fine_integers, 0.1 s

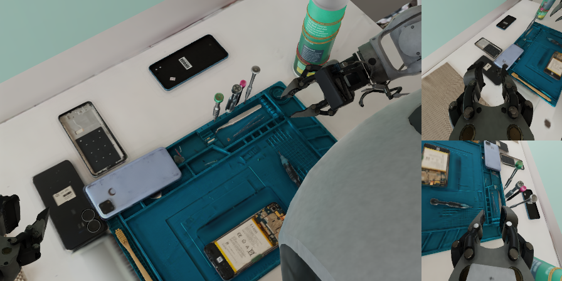R 350 -169 89, 30 83 -48, 92 -13 36, 33. L 399 302 159, 57 -70 -42, -77 -63 1, 34. Camera 29 236 858, 39 -28 -88, -58 -82 0
35023,-16880,8924,-16372,-17571,-13164,3312,39873,30200,15855,20945,-9843,13323,3369

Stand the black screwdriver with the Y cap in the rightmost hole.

33733,-16288,9437,-15459,-19454,-12423,3400,39872,30177,15847,20941,-9843,13314,3406
